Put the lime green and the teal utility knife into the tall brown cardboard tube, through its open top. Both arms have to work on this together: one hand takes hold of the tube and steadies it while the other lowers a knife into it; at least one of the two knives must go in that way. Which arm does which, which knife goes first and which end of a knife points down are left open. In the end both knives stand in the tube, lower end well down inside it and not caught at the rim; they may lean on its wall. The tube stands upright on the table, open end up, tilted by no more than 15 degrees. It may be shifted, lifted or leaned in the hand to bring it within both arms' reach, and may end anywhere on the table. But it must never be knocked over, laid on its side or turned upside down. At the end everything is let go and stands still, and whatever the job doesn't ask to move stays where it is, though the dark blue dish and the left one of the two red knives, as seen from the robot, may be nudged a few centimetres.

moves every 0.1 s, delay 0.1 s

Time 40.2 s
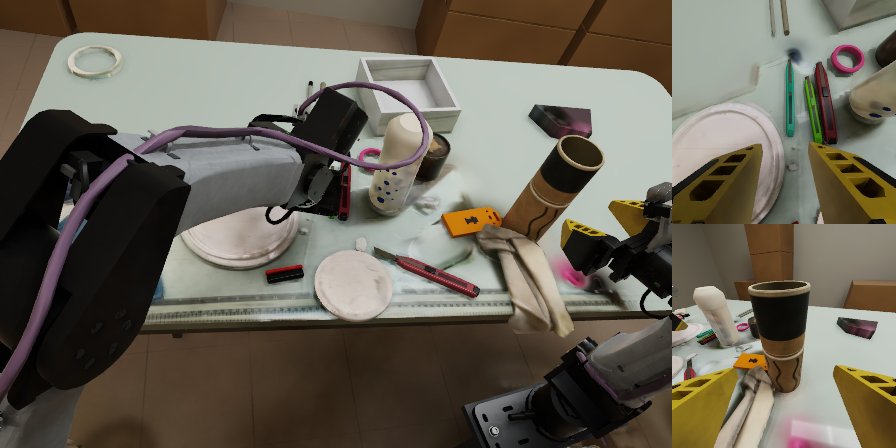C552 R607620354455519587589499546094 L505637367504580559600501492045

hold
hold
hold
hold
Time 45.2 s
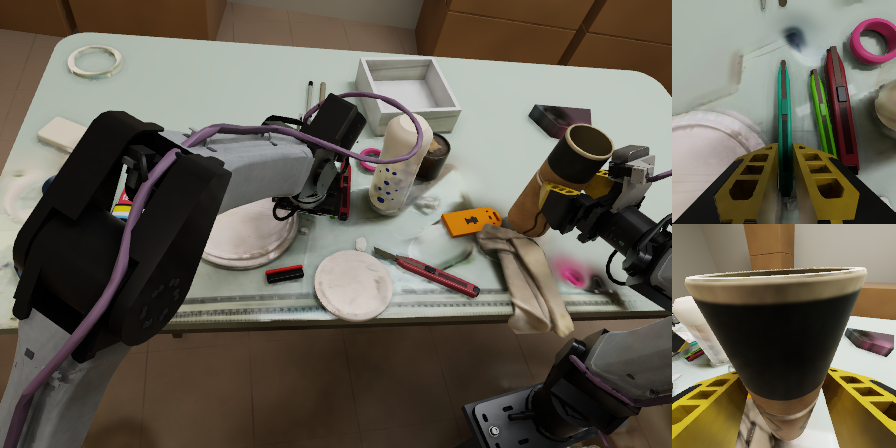C552 R598616368455518588589497546066 L506647371505587550600499492013

R470465491506483490490 L502413452481485474490
R466469488507481489490 L500417448479484472490
R462475485508481488490 L499424446476484472490
R460479483509481486490 L500428442474484473490
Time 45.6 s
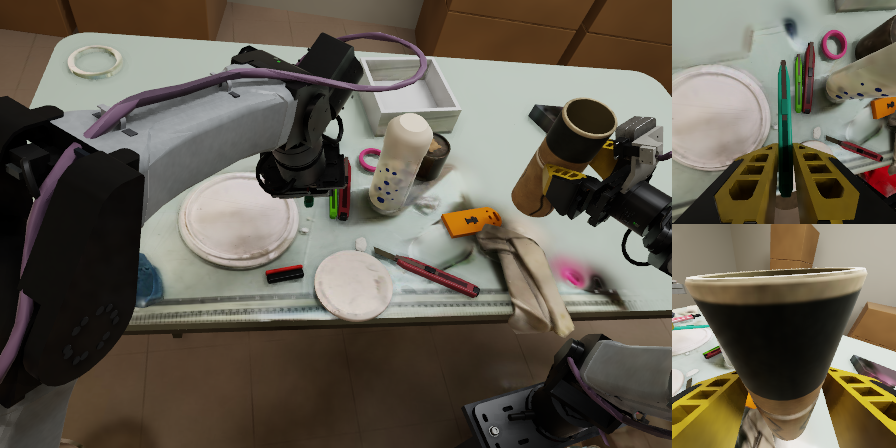C552 R591604366444517581580483558066 L507625356519593533597478507013

R455487480510481486490 L505428444474484473490
R454491479511481485490 L509427444474484472490
R453498477511482486490 L514426447474484472490
R455504477511484486490 L518426450474484472490
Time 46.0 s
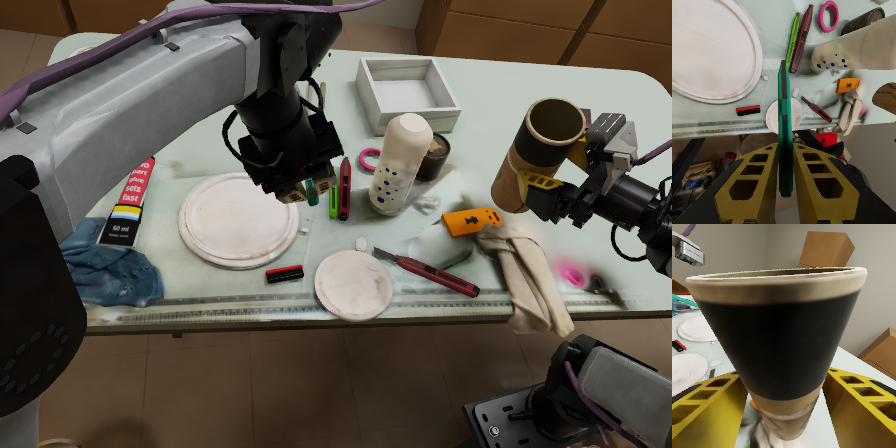C552 R576601359431518570563467571066 L507608341537592512587462530013

R457512478510486487490 L526426456474485472490
R459516479509488487490 L531427460474485471490
R463516483509490488490 L543428468473485471490
R466513485509492488490 L552431475472485472490
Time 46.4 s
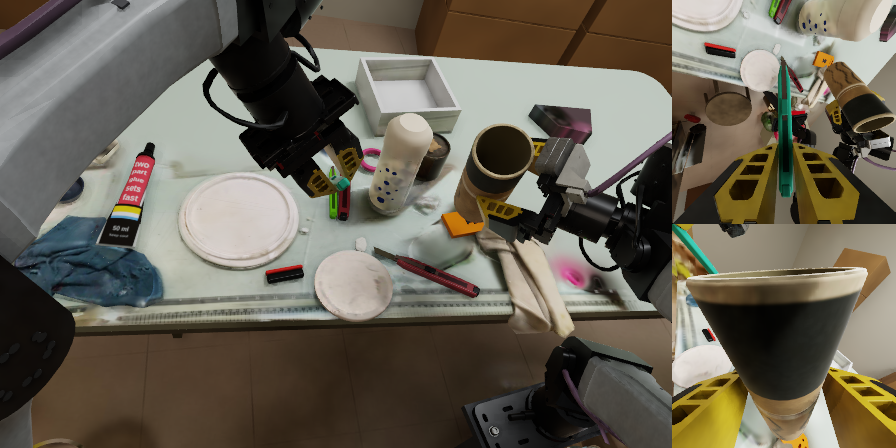C552 R561604350420521556542454578066 L514589330558582498570452554013

R475510491508495489490 L560437481472487473490
R481506495509498491490 L562446486471488474490
R493502502507502494490 L551457490473489479490
R499501504505503496490 L542460495479491481490
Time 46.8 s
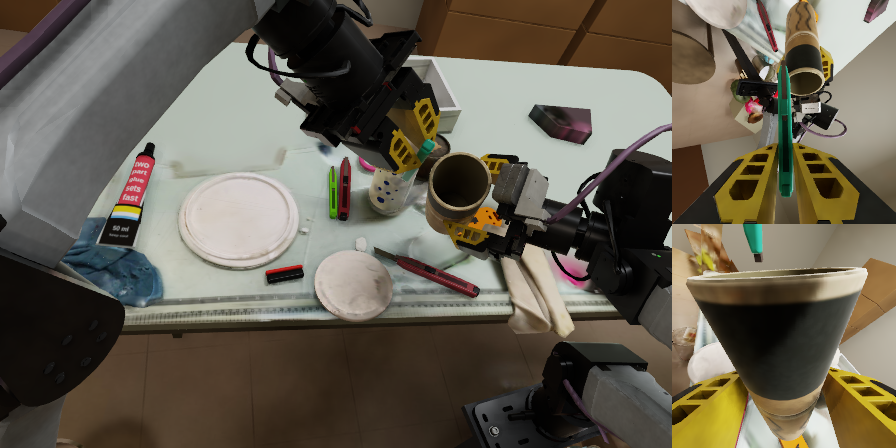C552 R551608345416526548529447580066 L531572326576564489550454573013

R503496507506504498490 L527467498487494485490
R502495506506503498490 L517474500494496489490
R502494505505502499490 L510480501498498492490
R501494504505502499490 L508482501501500493490
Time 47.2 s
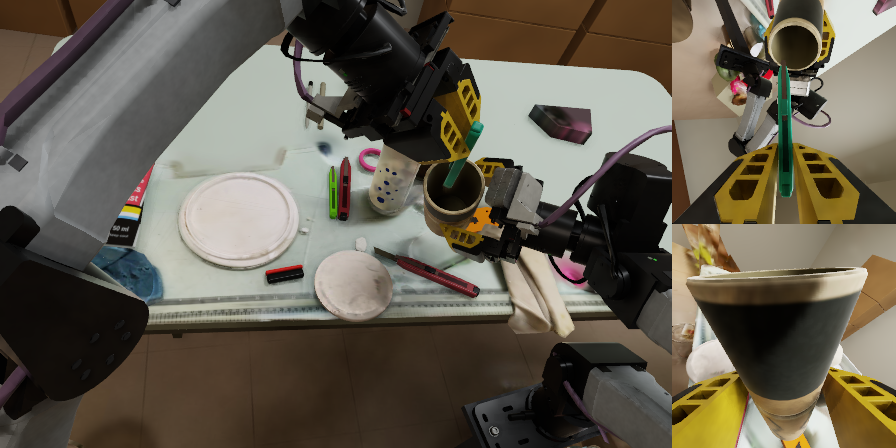C552 R551609345417527549529446579066 L538567325582556486540462584013

R501494503505501499490 L507483500502501493490
R501495503504501499490 L507485500502502493490
R500497502 L506488499502501495490
L504491499502501496490
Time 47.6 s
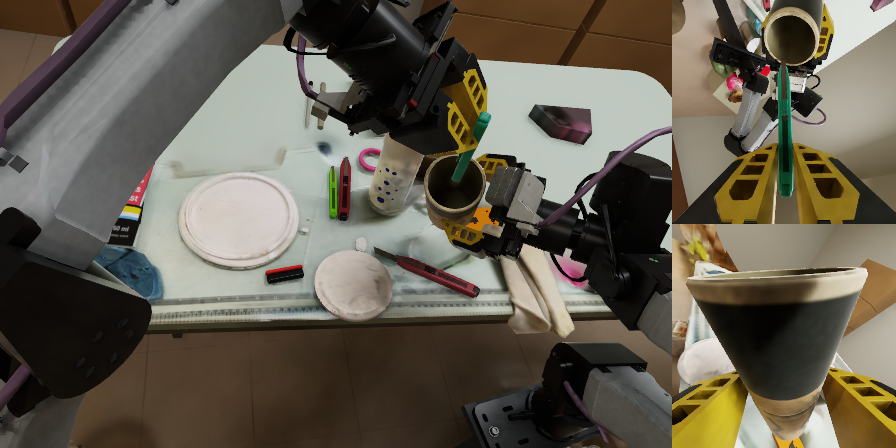C552 R551608346418526551530442576066 L539565325584553486538461584013

L502495499502501498490
L500497500
hold
hold
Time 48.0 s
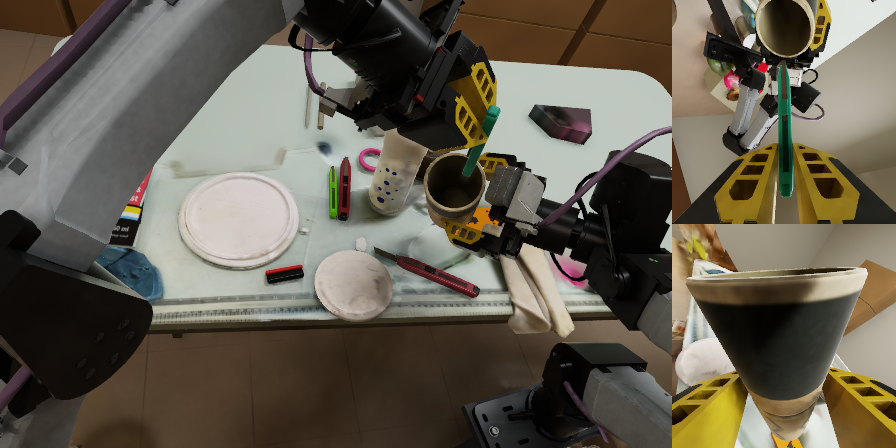C552 R551608346418526552530442576066 L540563325585550487537459583013

L499502500
L499503500
L499503500
L499503500
L499502500
L499502500
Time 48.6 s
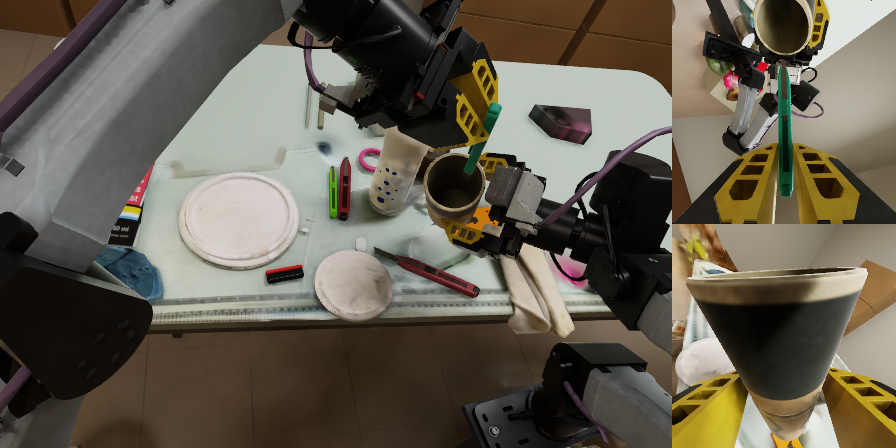C552 R551608346418526552530442576066 L540563325585550487537458583013

L500502501
hold
hold
hold
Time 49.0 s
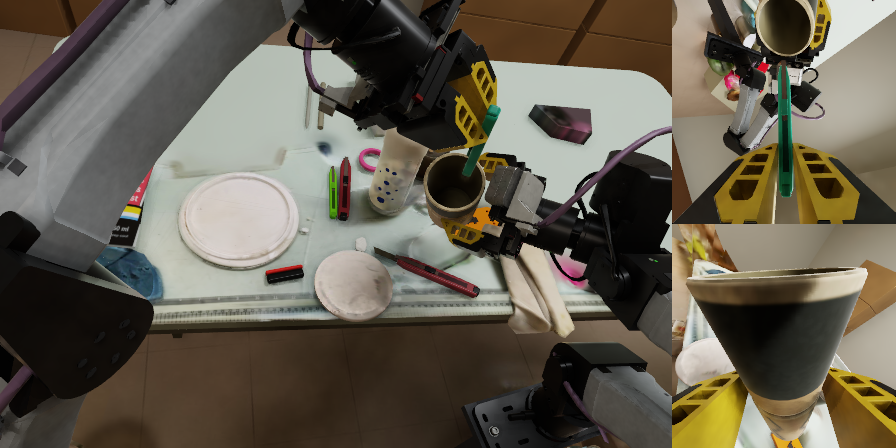C552 R551608346418526552530442576065 L540563325585551486538459583013

hold
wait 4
L501508504
L502516508501498500490
L505529513
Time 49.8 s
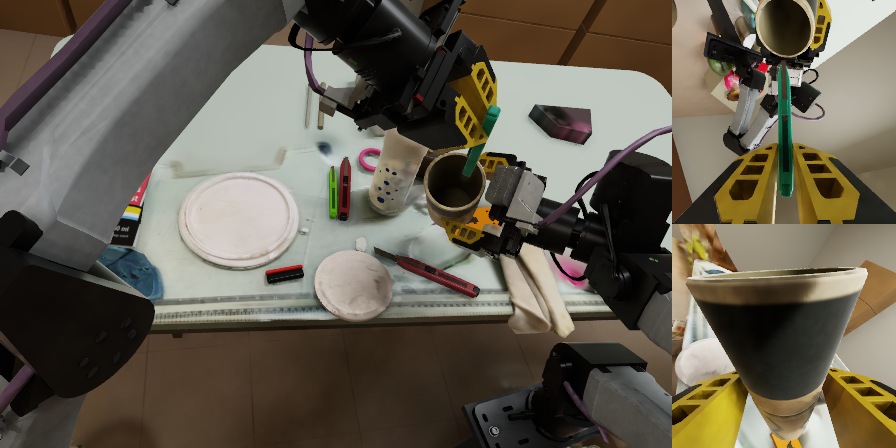C552 R551607346418526552530442576065 L540565326585551486538460583013

L507530515503498499490
L506512513506498496490
L506506512508499495490
L506505511508499495490
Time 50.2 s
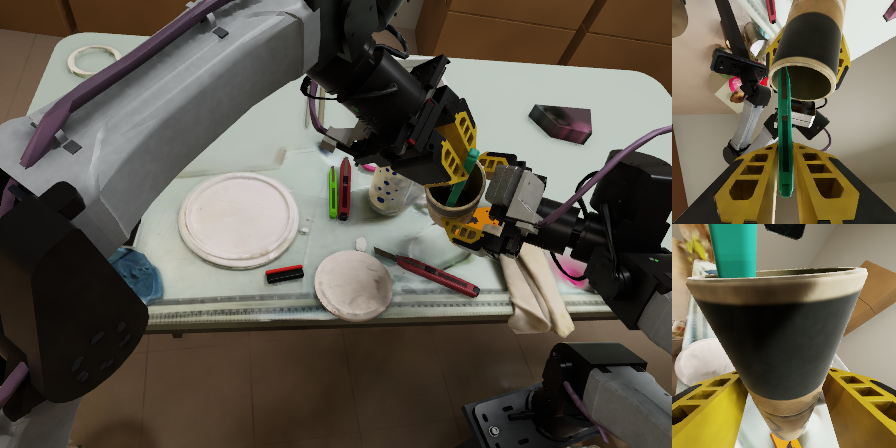C552 R551607346418525552530442576065 L543579329583553484539465585013

L505508510506499496490
L504504508505499497490
L503502507505499497490
L503504506504499497490
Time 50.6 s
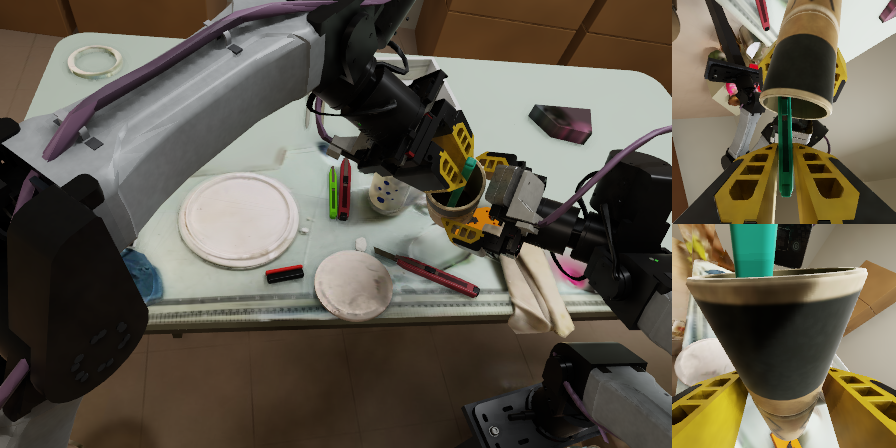C552 R551607346418526552530442576065 L545584332584552485538461584013

L502508506502499498490
L502506505
L502503505
L502505504
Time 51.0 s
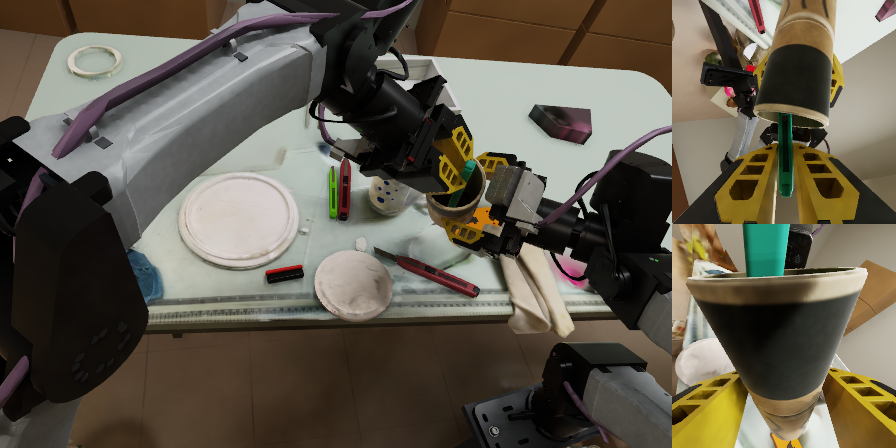C552 R551607346418526552530442576065 L546586334585551486538459583013

L502508504
L502510504
L502510504
L501510503
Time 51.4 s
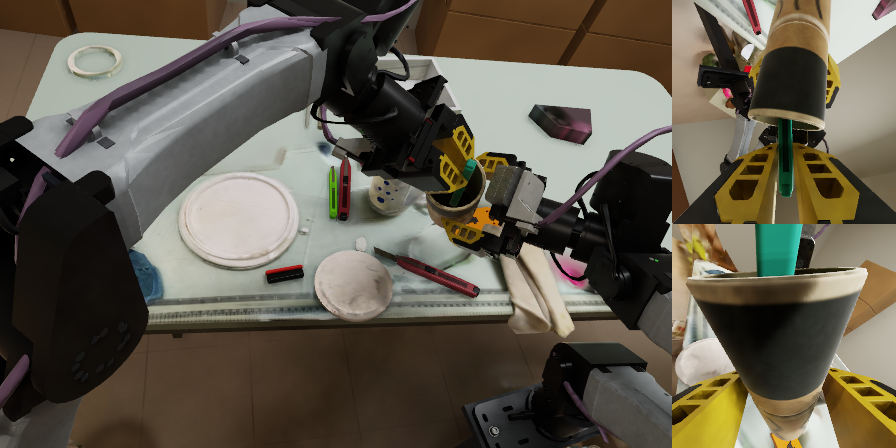C552 R551607346418526552530442576065 L546587335585550487537457582013

L501509502
L500508502499499501514
L500507502499499501510
L500507502499499501507
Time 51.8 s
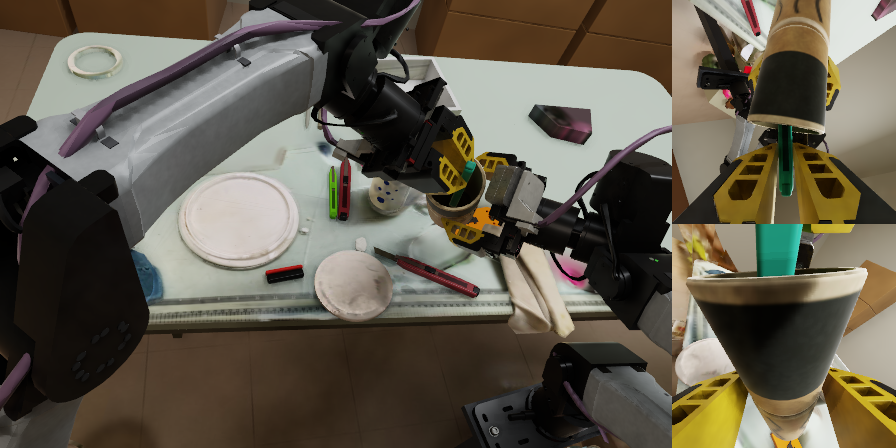C552 R551607346418526552530442576065 L546587335585550487537457582019

L500507501
L500506501
L500504501
hold
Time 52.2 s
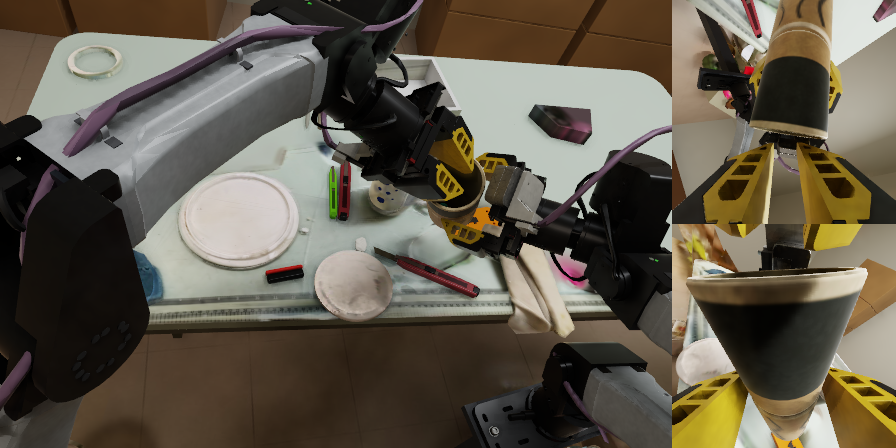C552 R551608346418526552530442576065 L546589335585551487537458583022

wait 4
L491492498
L482484496501501501500
L470491501509504509504
L461496506518508516500
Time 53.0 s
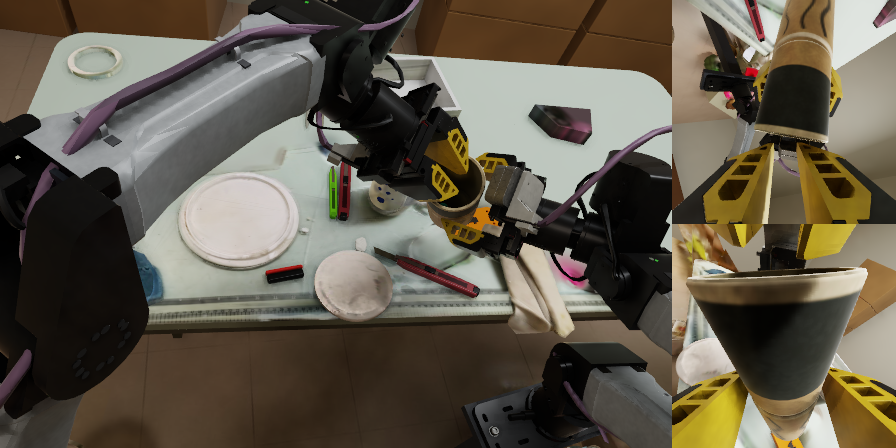C552 R551608346418526552530442576065 L544590335584553488538459583023

L462510512525512521506
L463531512526513527500
L466546512525514530500
L467547514526514531500
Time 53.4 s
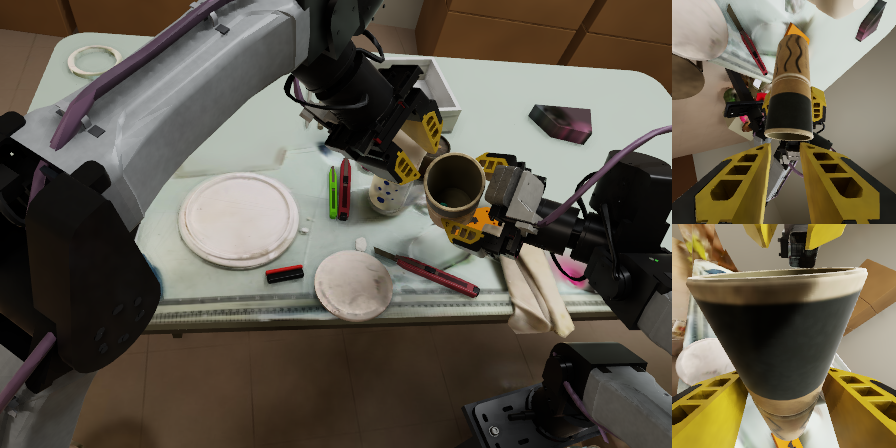C552 R551608346418526552530442576065 L535592341573569495552450569029

L470541518528515530505
L471538520530515530505
L475540520530515530506
L479539521530516530500
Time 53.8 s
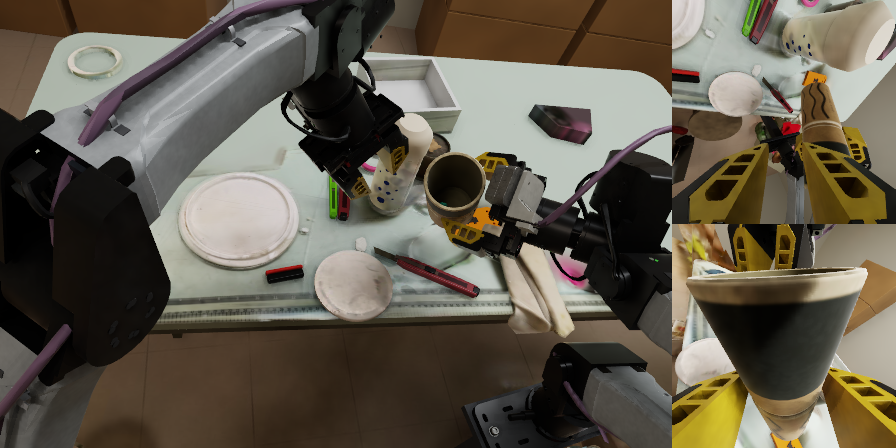C552 R551607346418526552530442576065 L526607346549587506574455550034

L484530525533516528500
L487521529536516527500
L488518531536515526505
L490512533537515525505
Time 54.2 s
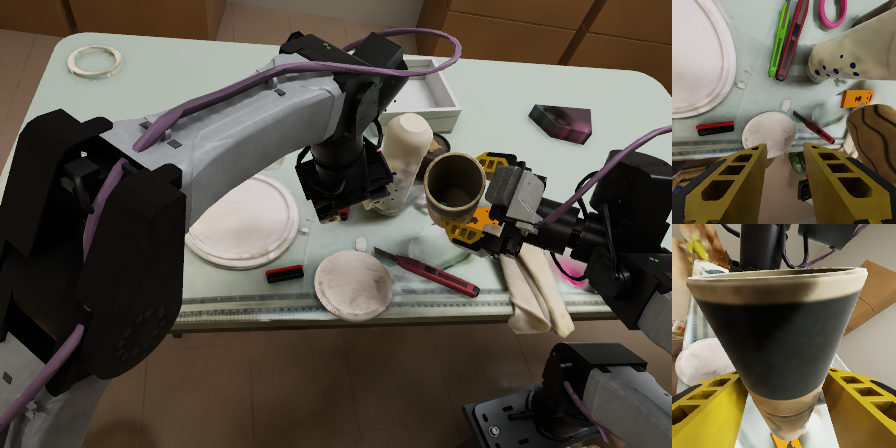C552 R551607346418526552530442576065 L521626349523595519592472529037

L493505535537515523505
L494501535537514522500
L496494532533511518500
L498489529529509515500
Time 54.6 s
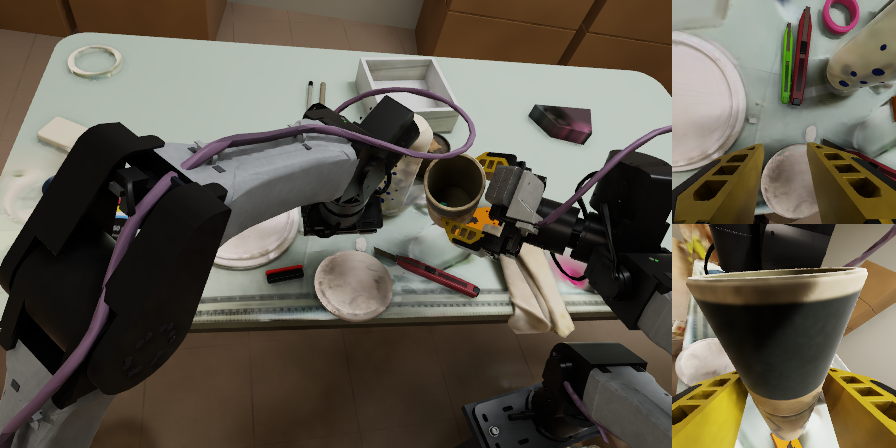C552 R551607346418526552530442576065 L517639354504591541599492508042

L500480524522506509500
L501476519516504505500
L501477513511502502500
L500480508508501501500
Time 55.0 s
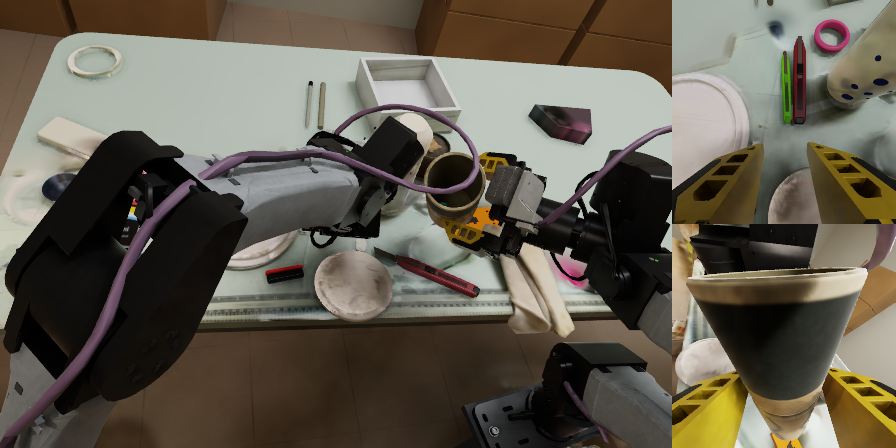C552 R551607346418526552530442576065 L517640360499584555600500501042

L500482505506501501500
L499483503505501501500
L500483503504501501500
L500485502503500500500
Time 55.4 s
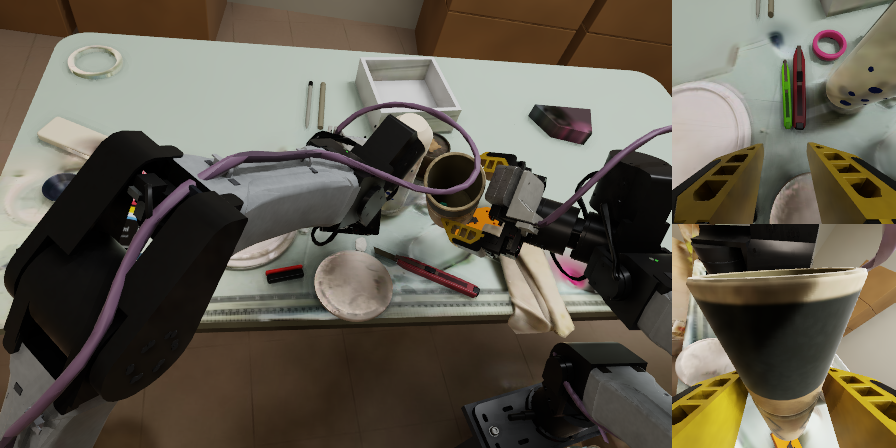C552 R551607346418526552530442576065 L517639361498582558600502501042

L501489501
L501494500
L501497500
hold
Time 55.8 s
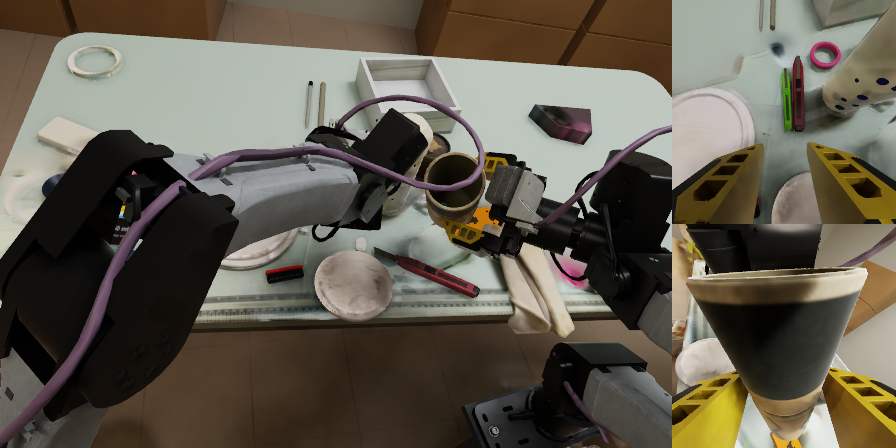C552 R551607346418526552530442576065 L517636361498580560600502501042

hold
hold
hold
L501498501
hold
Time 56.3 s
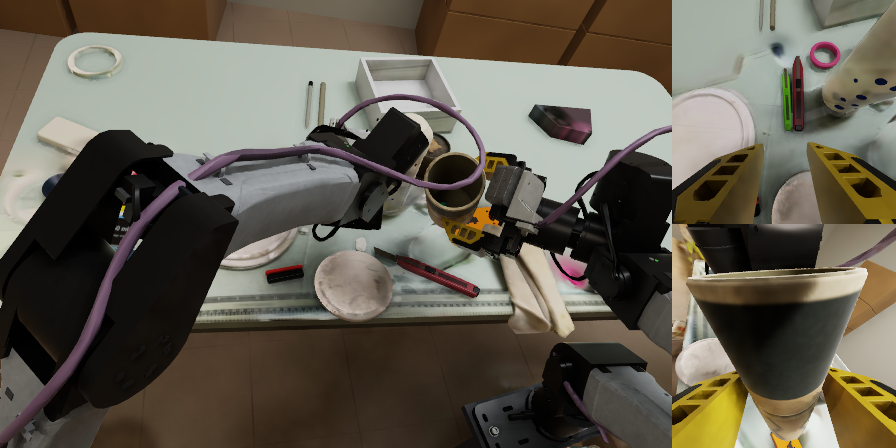C552 R551607346418526552530442576065 L517636361498580560600502501042

hold
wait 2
L501510500500500499492
L502519499500499499492
L503532499500498499483
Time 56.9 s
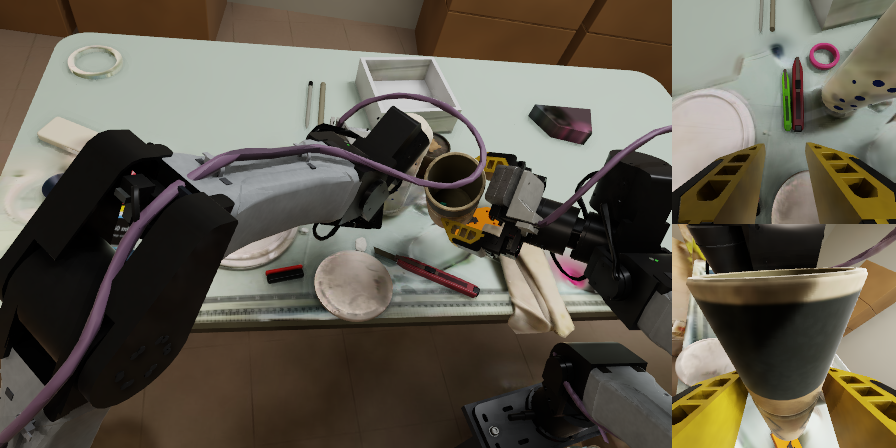C552 R551607346418526552530442576065 L517635362499580560600501501038

L502545497499498500487
L501544497499498501493
L499545500498498502500
L498542503498499502500
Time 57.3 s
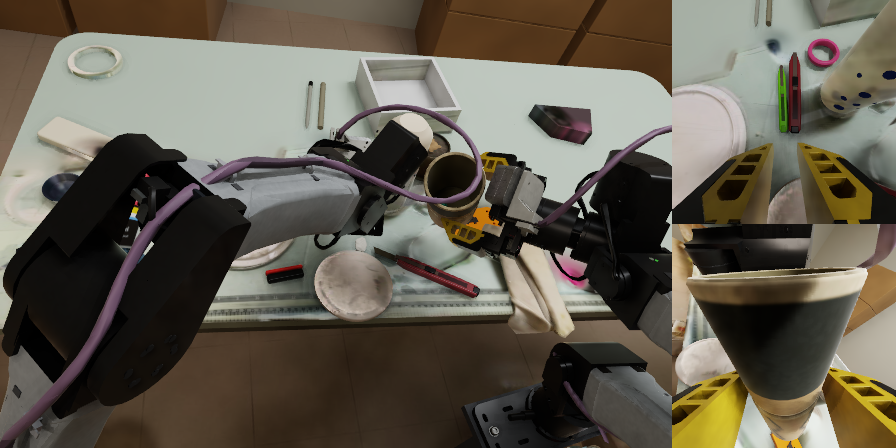C552 R551607346418526552530442576065 L518640362500579561600499501023

L497535508
L496531511
L496526513
L497520515
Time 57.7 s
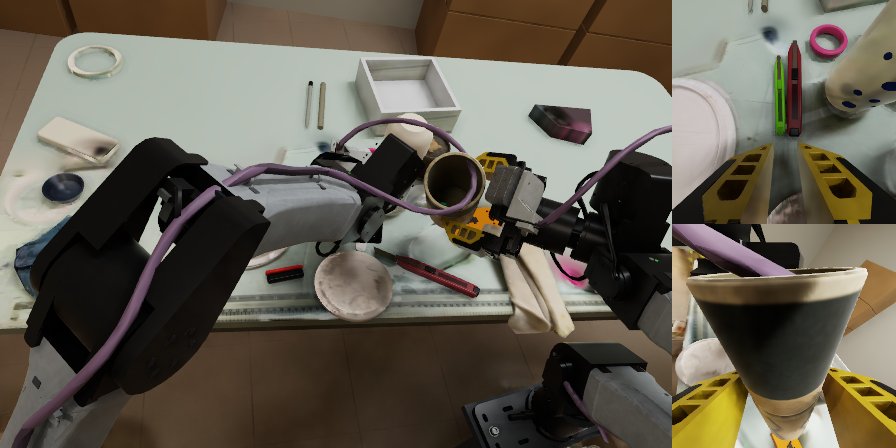C552 R551607346418526552530442576065 L519645363499579561600500502023

L497517513
L497518510
L497521508497500502500
L497523507496501503500
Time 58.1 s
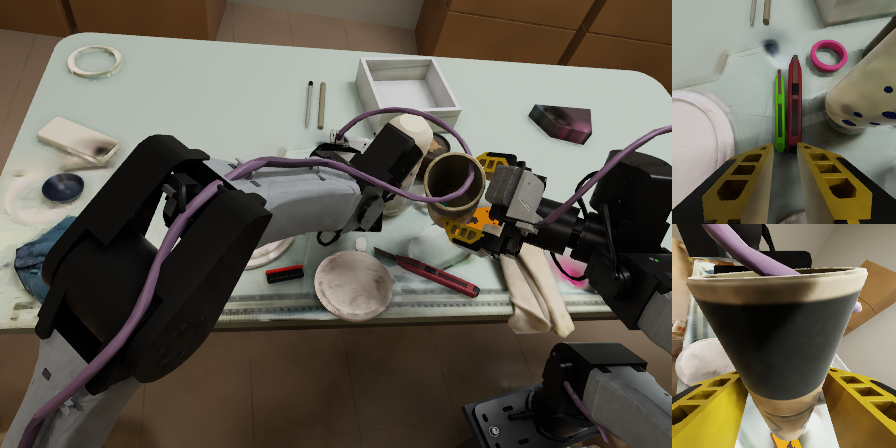C552 R551607346418526552530442576065 L519644368500578563600498503023

L495524506496501503500
L495525505496501503500
L495525502495501503500
L496524501495501503500
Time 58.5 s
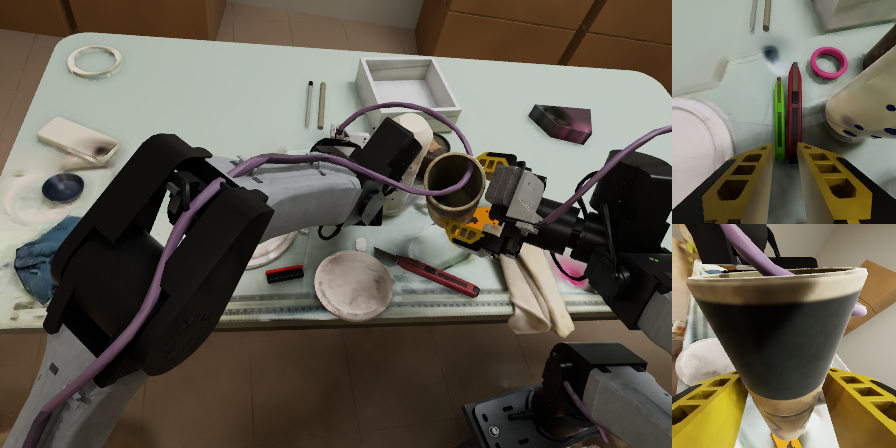C552 R551607346418526552530442576065 L519644370499578563600498503023

L496524499495501503500
L496524498495501502500
L495525498495501502500
L496524498495501502500
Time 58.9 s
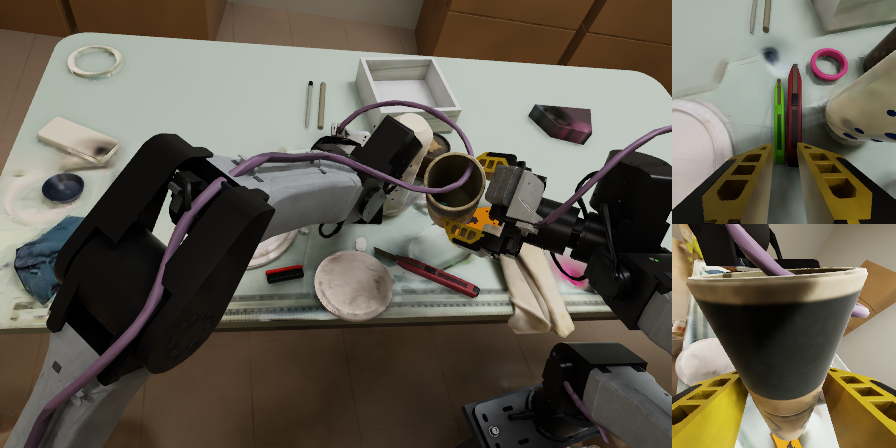C552 R551607346418526552530442576065 L519644371499578563600499503023

L496522498496501502500
L498513498
L499510497
L499510497
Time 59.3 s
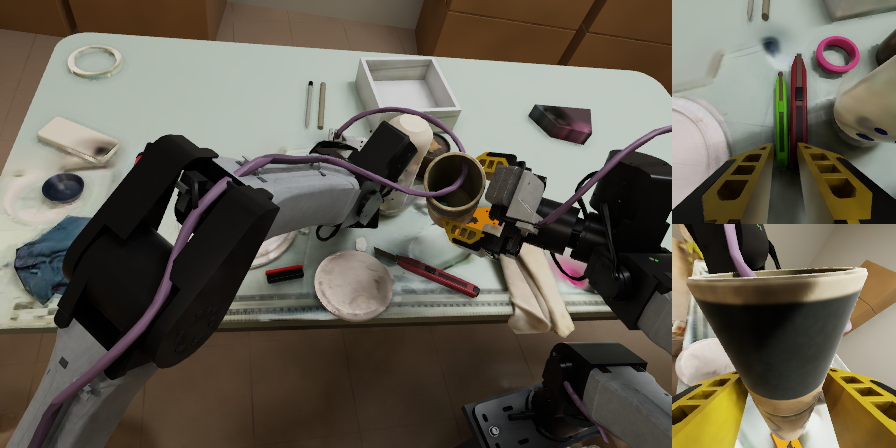C552 R551607346418526552530442576065 L519648371499579561600500502023

L498509497
L498509496
L497509496497500502500
L497509495497500502500
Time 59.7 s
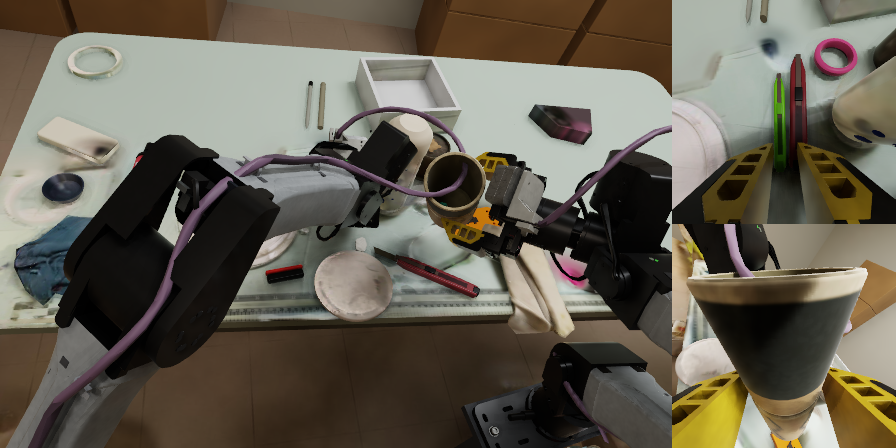C552 R551607346418526552530442576065 L519648371499579562600499502023

L497509495497500502500
L494510495497500502500
L491511495497500502500
L491511495497500502500
L488512494497500502500
L485514493496500503500
L485514492496500503500
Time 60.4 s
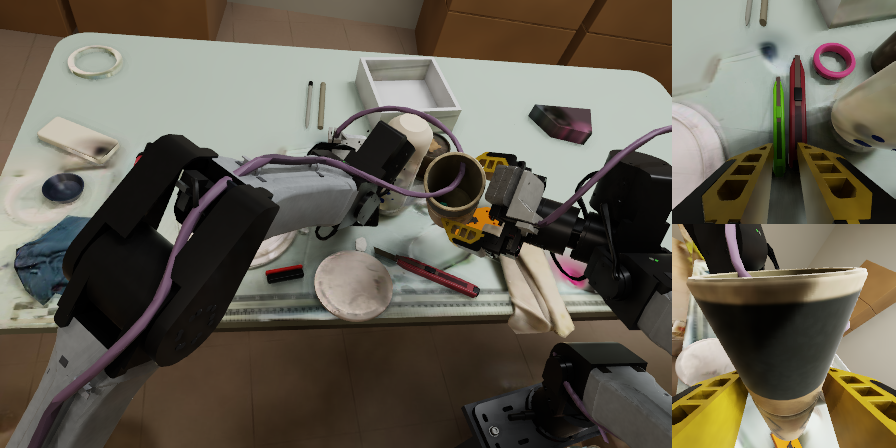C552 R551607346418526552530442576065 L519648373501577564600497502023

L483514490495500504500
L481515488494500505500
L481515487493500506500
L482515486493499506500
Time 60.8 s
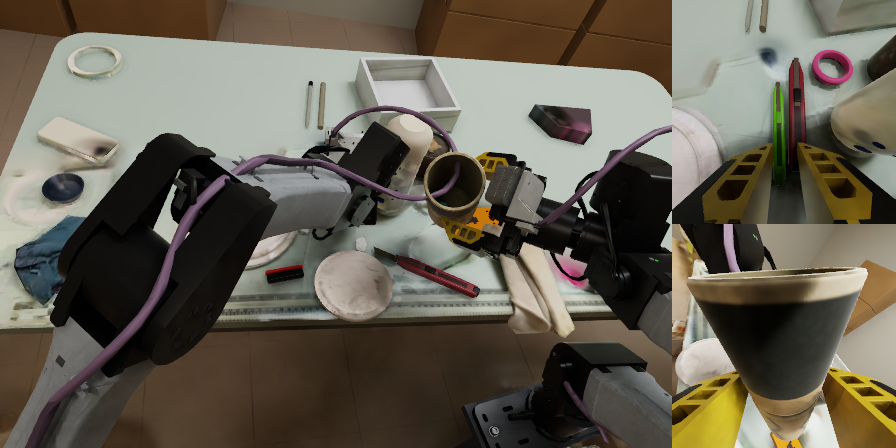C552 R551607346418526552530442576065 L519648374503575566600495501023

L482515486492499506500
L482515486492499506500
L482515486492499507500
L482515486492499507500
L482515486492499507500
L482515486492499507500
L484514484492499507513
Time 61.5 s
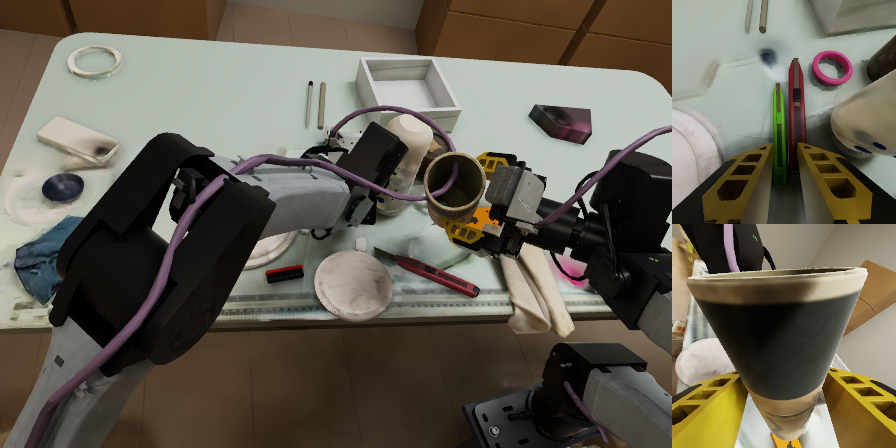C552 R551607346418526552530442576065 L519648374504575566600494501023

L486514481492499507513
L489513479492499506522
L493512476492500506515
L494510476492500506522
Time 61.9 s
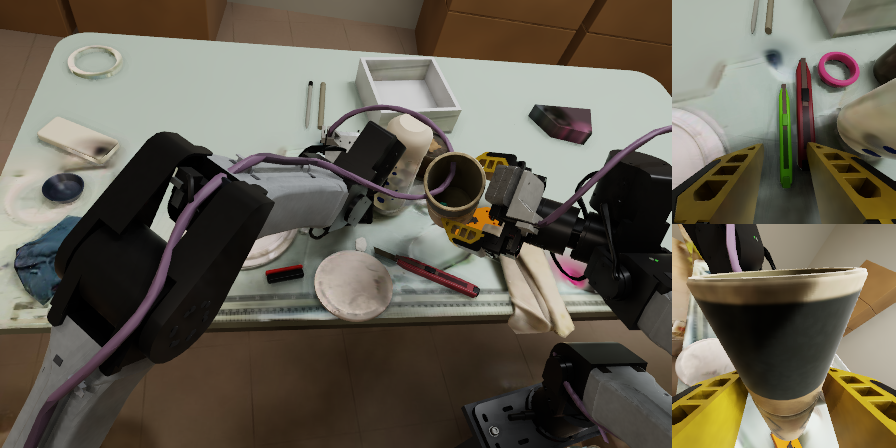C552 R551607346418526552530442576065 L517648374501575566600496503046

L497509475492500505515
L498506475492501505508
L499503476492501505500
L499498476492502505500
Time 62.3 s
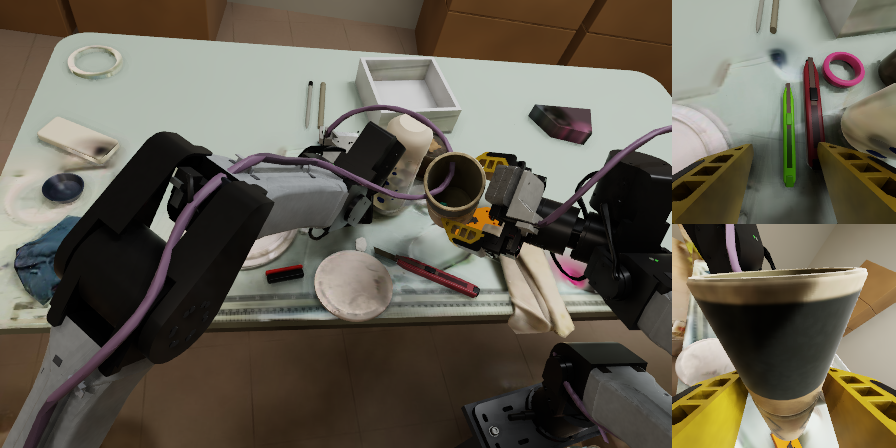C552 R551607346418526552530442576065 L517648374500575566600496505063

L498493477492502505500
L498491479493502505500
L498489482494502504500
L499489484495502503500
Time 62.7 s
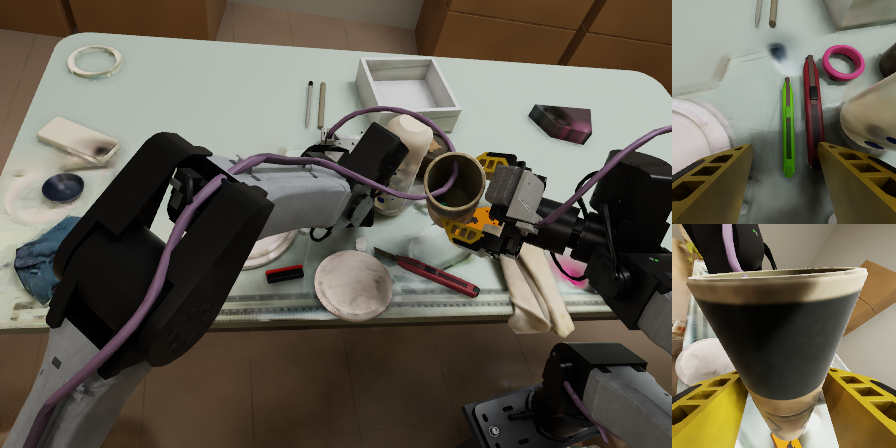C552 R551607346418526552530442576065 L517648372499577564600498504064

L499489485495502503500
L499489486496501502500
L500489487497501502500
L500489488497501502500
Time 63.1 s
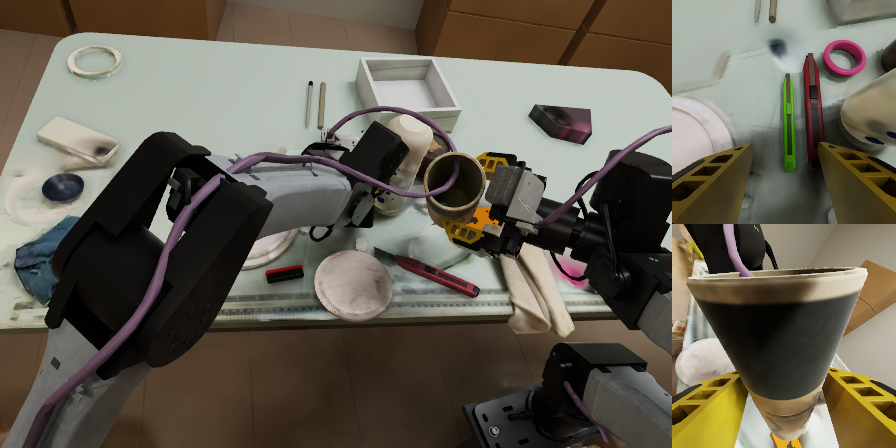C552 R551607346418526552530442576065 L517648371499578562600498504064

L500489488497501502500
L500490490
L500491494
L501492500
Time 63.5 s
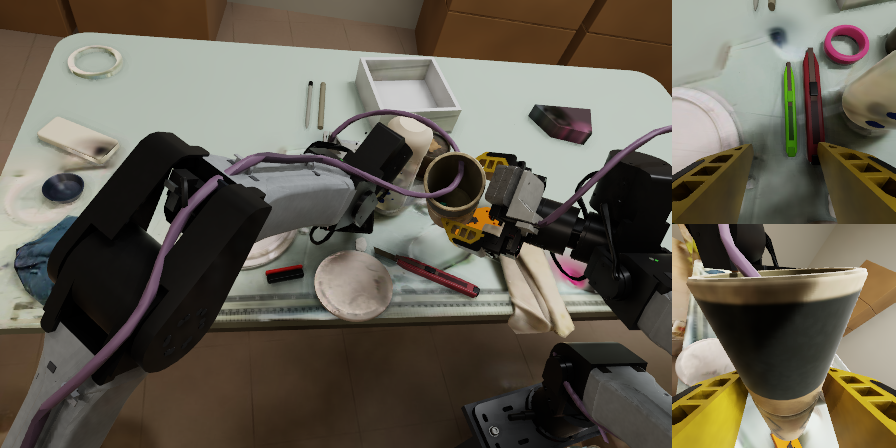C552 R551607346418526552530442576065 L516648367497581558600502502064

L501492504503499498500
L502492505503499498500
L502492505503500498500
L502492505503500498500
L502492505503500498500
L502493505503499498500
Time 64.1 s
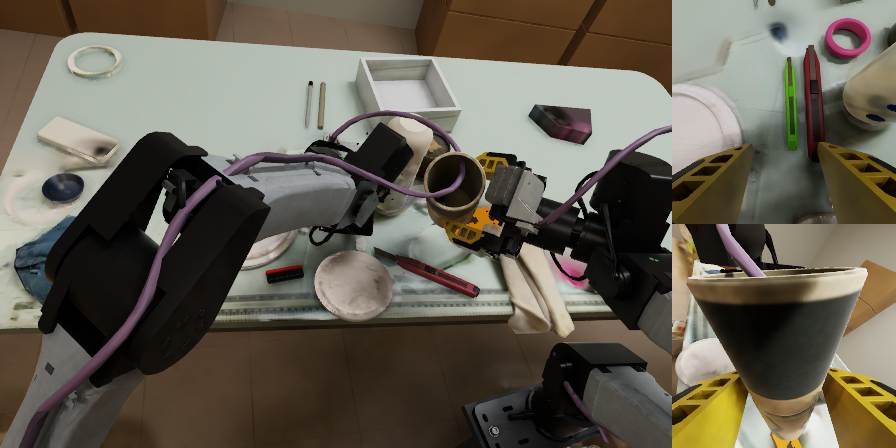C552 R551607346418526552530442576065 L516647366497582557600503502064

L502495505503499498500
L502496505
L501497504
L500498503
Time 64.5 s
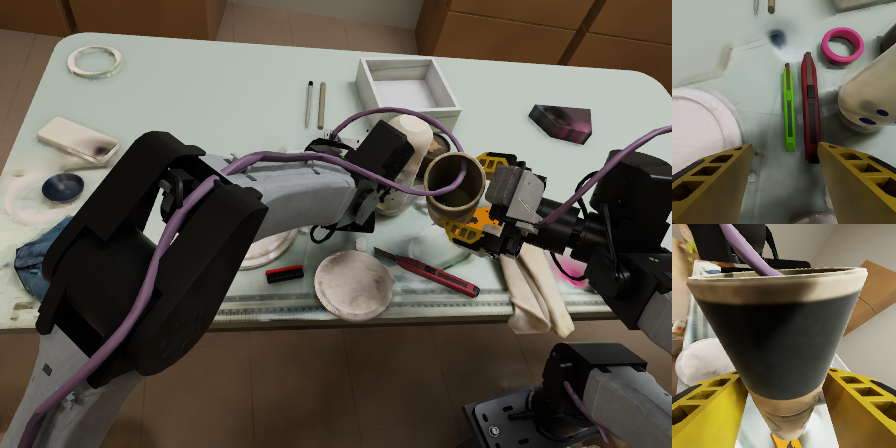C552 R551607346418526552530442576065 L516646367498581559600501502064

L500499502
hold
hold
hold
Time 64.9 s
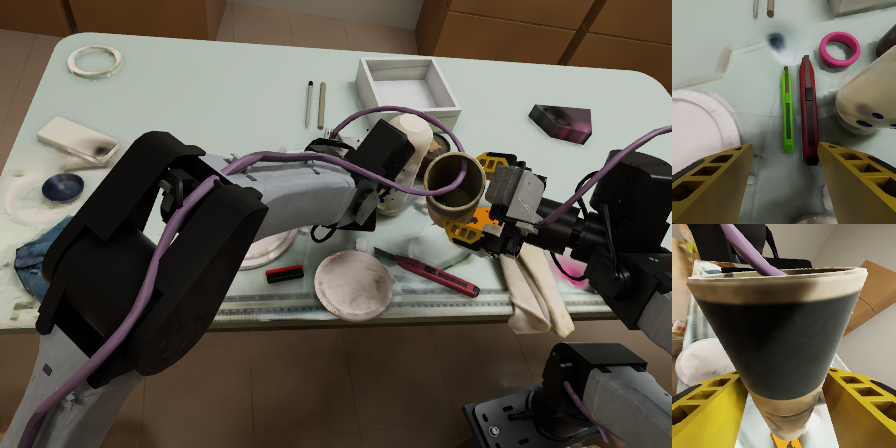C552 R551607346418526552530442576065 L517646368498580560600500502064

L499500503500500501477
L500500506500500501477
L502501508500500501468
L503502510501499502480
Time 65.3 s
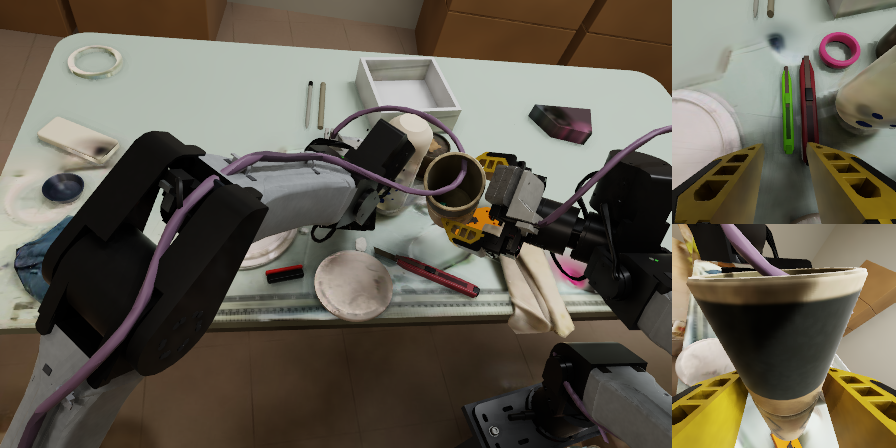C552 R551607346418526552530442576065 L517645368499580560600500502037

L502507508500500502489
L499516504498500503500
L498524500497500504500
L498527500497500504500
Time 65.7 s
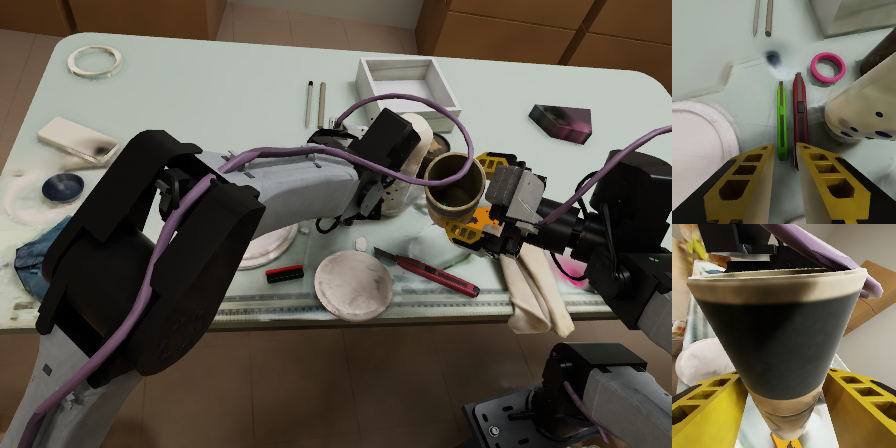C552 R551607346418526552530442576065 L519642370500578562600498503022

L497527500497500504500
L498528500497500504500
L497530500497500504500
L497531499497500504500
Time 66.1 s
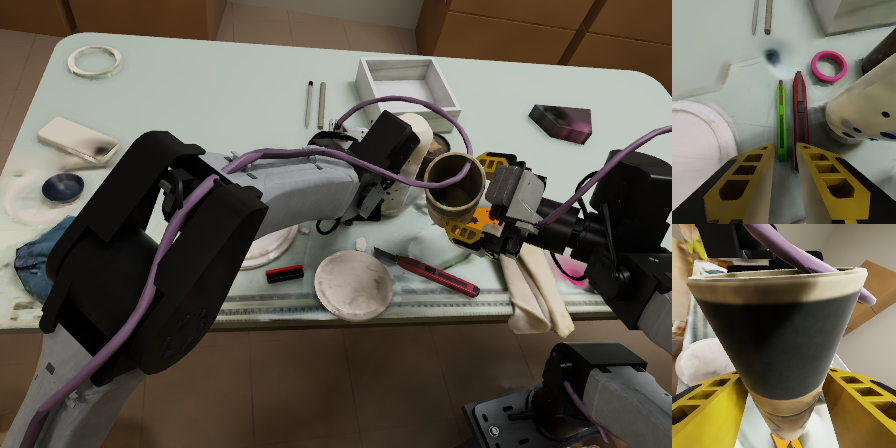C552 R551607346418526552530442576065 L519643371500578562600498503022

L496531499497500504500
L496529498496500504500
L496528498496500504500
L496526498496500504500
